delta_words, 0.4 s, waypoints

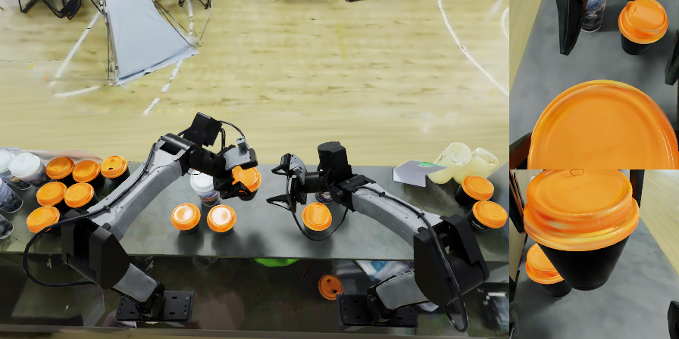R 43 700 422, -92 37 15, 17 2 99, 97. L -39 668 427, 66 74 11, 16 1 -99, 88. Camera 890, -1 83 56, 100 2 0

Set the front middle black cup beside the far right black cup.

R right 0 tipaway 0 open 1 L right 17 down 6 away 4 cw 4 close 1
